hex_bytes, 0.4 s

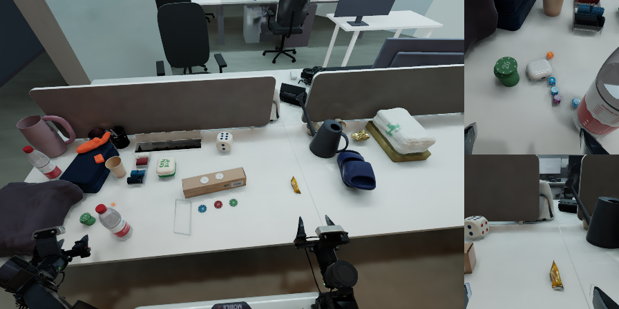R 268 675 307, -6 -3 100, 100 0 6, 88. L -536 710 253, -17 52 84, 98 -2 21, 76. Camera 867, -1 75 67, 100 1 0

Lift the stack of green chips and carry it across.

800800800800800800000790606BA381E5FD7D83A6
